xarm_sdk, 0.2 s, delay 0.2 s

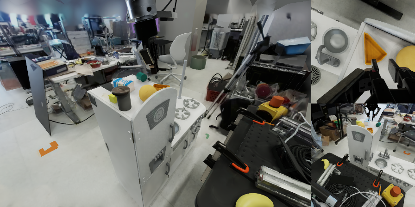R 656 129 197, -21 -10 -97, -49 87 1, 25. Camera 312 462 367, 59 -58 -57, -70 -71 0
arm.set_servo_cartesian([655.6, 128.6, 197.2, 179.3, -13.4, -150.2])
arm.set_gripper_position(233)

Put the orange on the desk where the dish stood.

arm.set_servo_cartesian([622.4, 194.7, 190.9, 179.8, -3.1, -153.7])
arm.set_gripper_position(736)
